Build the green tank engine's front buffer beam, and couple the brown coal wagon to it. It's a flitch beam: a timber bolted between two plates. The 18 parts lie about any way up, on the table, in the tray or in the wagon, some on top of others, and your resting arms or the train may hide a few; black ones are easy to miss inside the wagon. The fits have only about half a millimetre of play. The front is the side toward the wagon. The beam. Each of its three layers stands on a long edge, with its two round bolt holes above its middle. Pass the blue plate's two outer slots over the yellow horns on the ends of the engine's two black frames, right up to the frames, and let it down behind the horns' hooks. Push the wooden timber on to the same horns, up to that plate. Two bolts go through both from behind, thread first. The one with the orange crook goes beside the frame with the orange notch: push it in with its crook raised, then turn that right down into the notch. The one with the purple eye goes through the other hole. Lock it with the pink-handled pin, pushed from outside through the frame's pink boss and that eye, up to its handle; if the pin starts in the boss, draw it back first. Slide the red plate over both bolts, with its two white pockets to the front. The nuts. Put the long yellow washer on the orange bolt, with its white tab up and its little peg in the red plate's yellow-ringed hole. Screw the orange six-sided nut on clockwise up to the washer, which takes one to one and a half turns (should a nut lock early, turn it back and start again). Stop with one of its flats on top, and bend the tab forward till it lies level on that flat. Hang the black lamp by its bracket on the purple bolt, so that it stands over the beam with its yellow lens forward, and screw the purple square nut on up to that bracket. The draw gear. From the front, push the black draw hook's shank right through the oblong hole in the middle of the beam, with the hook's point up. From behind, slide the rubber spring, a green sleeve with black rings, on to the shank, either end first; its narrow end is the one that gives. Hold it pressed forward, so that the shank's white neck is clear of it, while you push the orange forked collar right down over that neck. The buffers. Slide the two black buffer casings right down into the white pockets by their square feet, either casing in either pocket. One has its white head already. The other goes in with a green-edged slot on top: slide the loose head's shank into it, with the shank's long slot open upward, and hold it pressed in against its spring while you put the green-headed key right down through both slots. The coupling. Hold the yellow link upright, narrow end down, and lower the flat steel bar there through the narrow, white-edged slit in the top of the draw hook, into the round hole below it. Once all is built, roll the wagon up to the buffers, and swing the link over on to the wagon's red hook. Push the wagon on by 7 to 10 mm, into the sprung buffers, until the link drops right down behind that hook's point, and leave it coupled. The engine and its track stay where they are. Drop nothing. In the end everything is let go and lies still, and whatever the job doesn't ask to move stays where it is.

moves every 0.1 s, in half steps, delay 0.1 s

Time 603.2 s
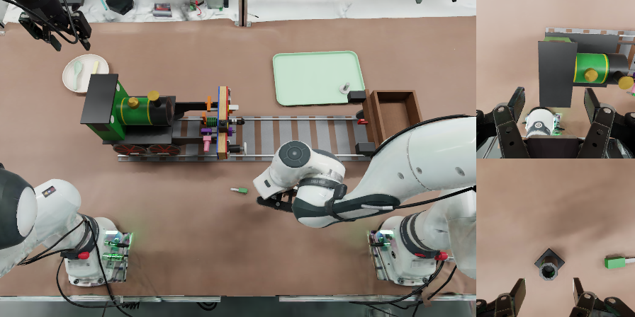C569 R530742314498600500402498522057e611595287 L392651387499600498600501503070e401595270

R506512488
R502496488
R500492490
R502492490
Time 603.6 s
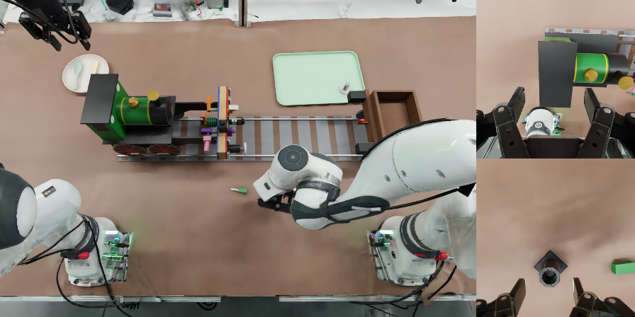C569 R530748314499600500402499520057e606596287 L392651387499600498600501503070e401595270

R502494488
R504494488
R504494488
R504494488
R504494488
R504494488
R504494490
R504494492
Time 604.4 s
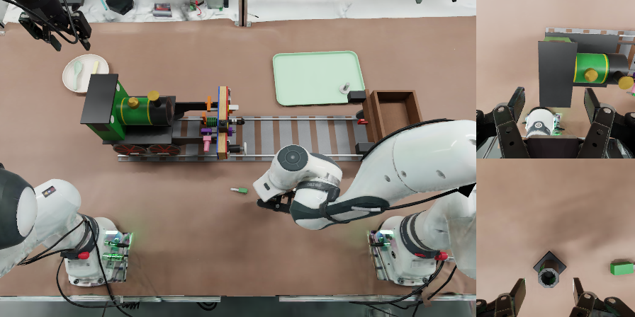C569 R530747314499600500402499520057e606596287 L392651387499600498600501503070e401595270

R506494494
R506494498
R506494498
R508494498
R506494498
R506494498
R508494498
R508494498
R506494498
R508494498
R508494498
R508514500
R508532500
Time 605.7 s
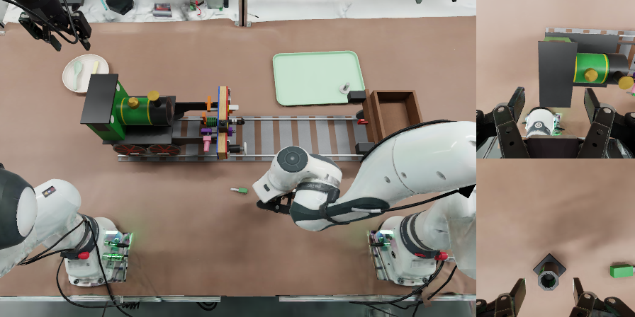C569 R530747313498600500402499519057e606596287 L392651387499600498600501503070e401595270

R508548502500500498500
R510562502
R508564502
R504560504
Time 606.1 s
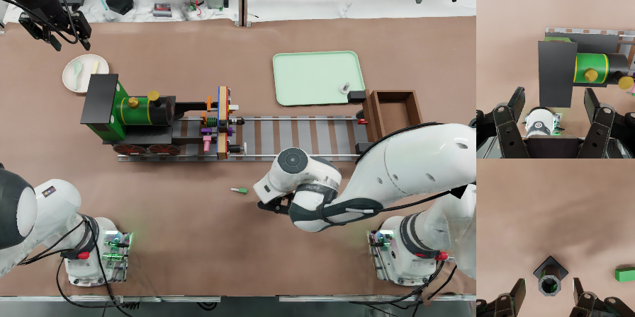C569 R531752313498600499402499519057e603598287 L392651387499600498600501503070e401595270

R502544504
R498526506
R496514508
R496506508
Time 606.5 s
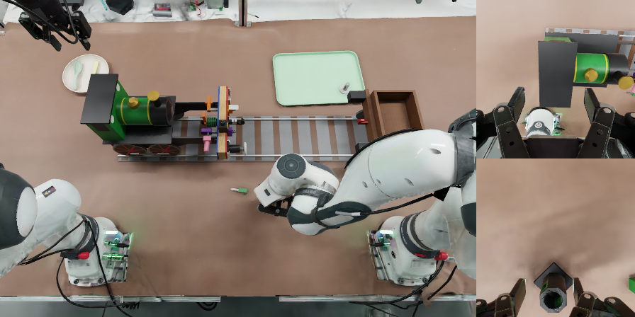C569 R531758312499600499402499519057e598600287 L392651387499600498600501503070e401595270

R496504508
R498506508
R498506508
R500506508
R500506508
R500506508
R500506508
R500506508
R500506506
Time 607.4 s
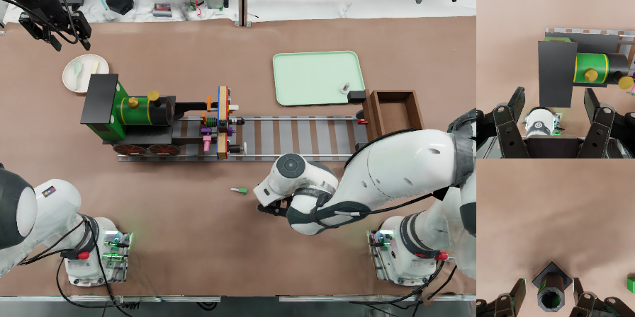C569 R531757313499600500402499519057e598601288 L392651387499600498600501503070e401595270

R498506504
R498506502
R498504500
R498504500
